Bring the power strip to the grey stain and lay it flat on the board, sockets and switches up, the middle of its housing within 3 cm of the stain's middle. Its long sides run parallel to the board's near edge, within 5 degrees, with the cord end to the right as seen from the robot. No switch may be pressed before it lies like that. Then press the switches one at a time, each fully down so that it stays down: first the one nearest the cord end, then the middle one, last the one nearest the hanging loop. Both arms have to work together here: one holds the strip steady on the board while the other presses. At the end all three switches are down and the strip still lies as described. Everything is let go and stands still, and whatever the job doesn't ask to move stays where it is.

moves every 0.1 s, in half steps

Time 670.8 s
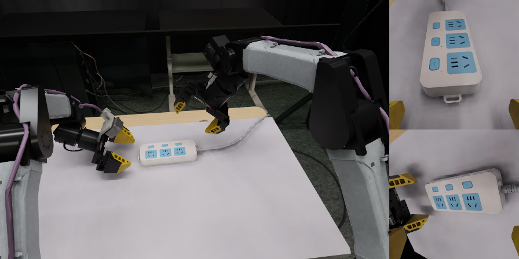C540 R494609391443582507580557484093 L452627380589545505507499400094

R509452495505500505500 L495442507506496485500
R507452497505500505500 L497442510506496485500
R507456497505500505500 L500446512506496485500
R505458497506500503500 L502448512506496483500
R505460497506498503500 L504450513506496483500
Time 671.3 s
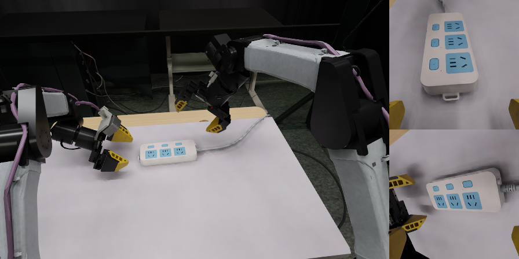C540 R495608391443582508580558483093 L451626380589546505506499400094

R503458496506498503500 L504454513506494483500
R502462498506500503500 L505454511506494483500
R502472498 L504456513506494483500
R502488498 L504458513508494485500
R500504500 L507464511508496487500
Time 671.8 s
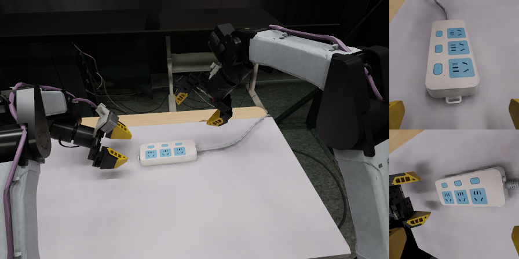C540 R495601391441580510579560486093 L451623381590542506507500400094

R500512500 L507476507505496491500
R500510502 L505482505503498492500
R500510502 L502486502
R500510502 L502490502
R500510502 L500494502
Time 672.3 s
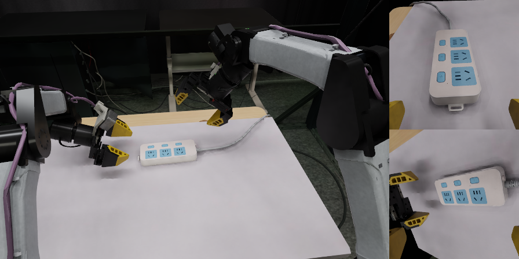C540 R496601391441580510579559486093 L451621381592538508509500400094

R500510502 L500496502
R500510502 L500496500
R500510502
R500508502
R498508500
R498508500
R500508502
R500508502
R498508500
R498506500
